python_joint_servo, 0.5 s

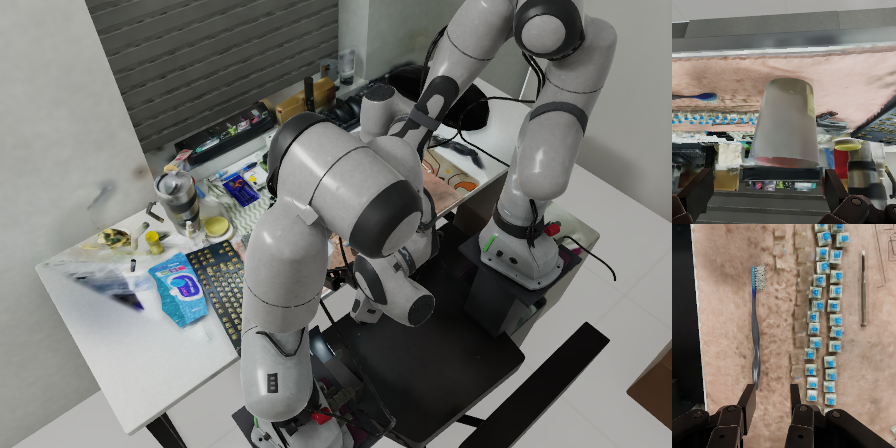R joints 35 1 -6 -159 0 160 -61, 330 -172 113, -1 0 -100, 100 0 -1, 32. L joints -124 9 39 -163 94 128 9, 214 54 131, 85 -9 -52, 9 100 -2, 88. Camera -364 530 1176, 49 -40 -77, -63 -78 0
right.servo_j([0.619, 0.011, -0.098, -2.782, 0.002, 2.784, -1.072])
right.gripper.move(0.032)
left.servo_j([-2.160, 0.157, 0.677, -2.843, 1.636, 2.238, 0.154])
left.gripper.move(0.088)

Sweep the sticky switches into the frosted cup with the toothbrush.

right.servo_j([0.620, 0.014, -0.098, -2.783, 0.003, 2.793, -1.073])
left.servo_j([-2.178, 0.080, 0.671, -2.879, 1.579, 2.191, 0.217])
